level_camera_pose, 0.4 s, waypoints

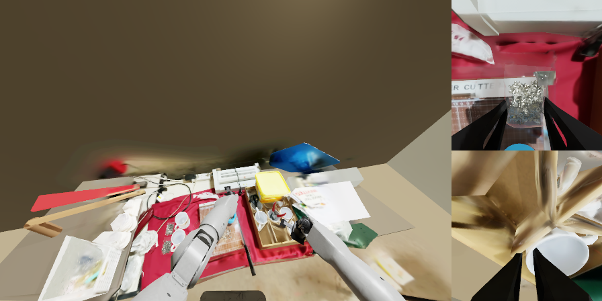R 423 947 249, 1 100 1, 54 -1 84, 17. L 24 973 482, -5 94 33, 99 0 16, 53. Base. Camera 1031, 0 67 74, 100 0 0
R606737312501600501554499584017 L506743370495594533599500516053 B500500500

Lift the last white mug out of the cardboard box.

R606736312501600502554498584000 L506743370495595532599500517011 B499500500
